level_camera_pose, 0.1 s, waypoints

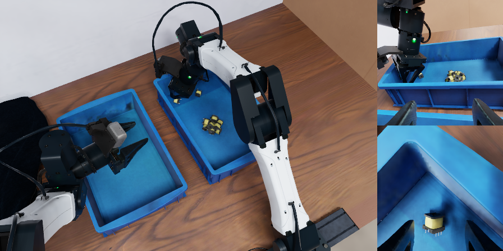R -41 773 613, -40 90 15, 34 -1 94, 39. L -125 647 383, 78 13 62, 60 16 -79, 47. Camera 834, 0 85 53, 100 0 0
R490693403460590515534499594039 L469662346578513562560516421047

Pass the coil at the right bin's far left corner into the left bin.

R491698402461591513534501594038 L469662346578513562560515421046
